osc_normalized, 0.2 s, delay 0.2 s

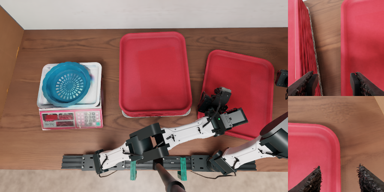R 394 -581 142, 68 -26 -69, -23 -96 13, 37. L 286 -223 147, 83 -7 -55, -23 -94 -23, 35. Camera 32 45 916, 31 2 -95, 1 -100 -2

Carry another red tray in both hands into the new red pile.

[0.054, 0.181, -0.003, 0.004, -0.004, 0.027, 0.17, 0.021, 0.166, -0.008, 0.011, 0.002, 0.034, 0.18]
